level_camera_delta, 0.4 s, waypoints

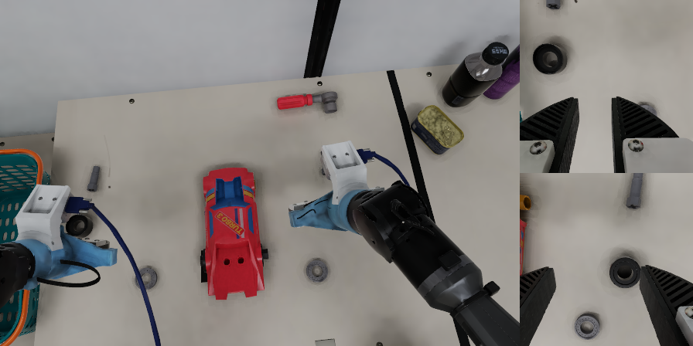R 111 617 158, -12 95 30, 98 6 21, 75. L -293 605 86, -1 96 27, 100 2 -6, 27. Camera 723, -1 94 33, 100 1 0

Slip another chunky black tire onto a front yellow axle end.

R392499498501511510515 L501504501501500499499
